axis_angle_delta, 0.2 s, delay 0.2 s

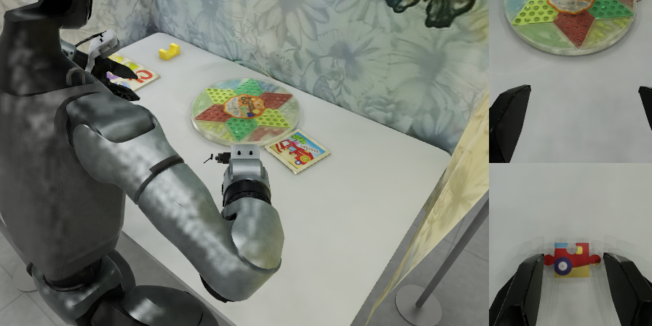R 204 -154 27, 43 35 -83, 61 -79 -1, 43. L 234 187 127, 65 -48 -58, -59 -81 1, 81. Camera -156 -451 579, 55 46 -70, 64 -77 0

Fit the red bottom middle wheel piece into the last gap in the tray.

right position: -1.0 -0.4 -1.1; rotation: -0.93 -0.31 0.19 0.5; gripper: 4.3
left position: 0.0 0.0 0.0; gripper: 8.2
